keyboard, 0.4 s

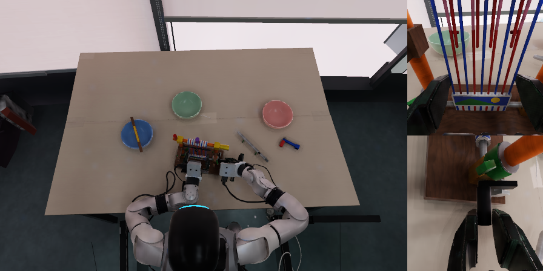R 94 1044 325, -51 68 53, 14 -54 83, 14. L -20 986 336, 17 15 97, 99 1 -17, 69. Camera 1077, 0 92 39, 100 0 0

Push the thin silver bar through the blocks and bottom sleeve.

R> k13 j2 x14
